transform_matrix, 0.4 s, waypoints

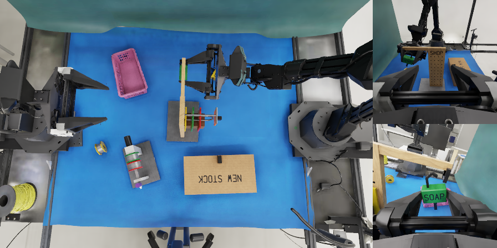R 128 -8 188, 1 100 1, 96 -1 27, 44. L 4 179 291, 2 -100 -6, -100 -2 1, 65. Camera -132 -15 771, 19 0 -98, 2 -100 1
right matrix: -0.266 0.964 0.010 0.128 -0.003 -0.011 1.000 -0.008 0.964 0.266 0.006 0.188; gripper: 0.044
left matrix: 0.009 -1.000 0.023 0.004 -0.062 -0.024 -0.998 0.179 0.998 0.008 -0.063 0.291; gripper: 0.065

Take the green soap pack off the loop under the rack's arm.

right matrix: -0.265 0.963 0.042 0.123 0.092 -0.018 0.996 -0.041 0.960 0.268 -0.084 0.168; gripper: 0.033
left matrix: 0.008 -1.000 0.023 0.004 -0.063 -0.024 -0.998 0.178 0.998 0.007 -0.063 0.291
